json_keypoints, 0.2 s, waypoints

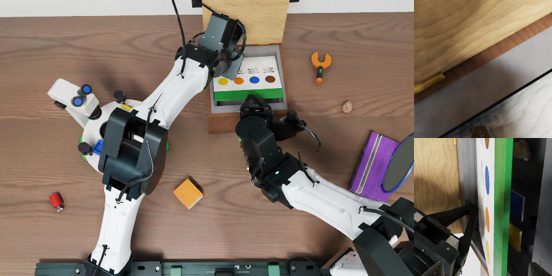R 378 -65 161, 91 5 -41, -41 -1 -91, 43. L 535 -16 114, 54 -27 -80, -45 -89 0, 0. Camera 19 23 914, 35 2 -94, 0 -100 -2
{"right": {"points": [268.8, -70.0, 210.1, 391.2, -64.3, 190.0, 365.4, -64.8, 132.4]}, "left": {"points": [470.0, 17.0, 209.8, 530.0, -24.6, 114.0, 539.1, -6.8, 114.1]}}

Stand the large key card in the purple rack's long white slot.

{"right": {"points": [270.2, -68.9, 211.4, 392.8, -63.9, 192.4, 367.4, -63.9, 134.4]}, "left": {"points": [467.2, 16.9, 204.7, 525.4, -23.9, 107.5, 534.5, -6.1, 107.6]}}
